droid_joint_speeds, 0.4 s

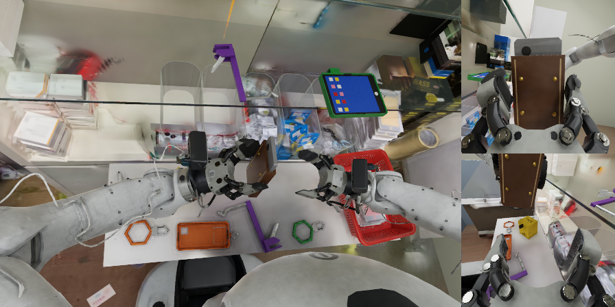R joints -25 -15 -11 -107 -51 -25 -44, 320 -120 257, 23 97 3, 97 -23 6, 97. L joints 34 -47 7 -94 44 -27 66, 310 5 336, 10 -83 55, -98 0 18, 83. Camera 139 197 855, 34 -23 -91, -7 -97 22

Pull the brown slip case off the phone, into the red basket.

[-0.13, -0.42, -0.03, 0.31, 0.03, -0.25, -0.40, 0.13, 0.01, -0.02, -0.01, 0.02, 0.02, -0.01, 0.02, 0.43]
